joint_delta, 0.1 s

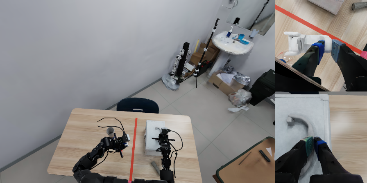R joints 10 21 0 91 19 -2 -46, 403 -227 186, 80 -1 -60, -1 -100 1, 0. L joints -32 -34 31 119 -58 -13 85, 267 39 256, 27 -51 -82, -89 -45 -1, 10. Camera -47 -59 1242, 63 4 -78, 7 -100 1

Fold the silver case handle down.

R500500500499500502502501 L500500500500500500500490
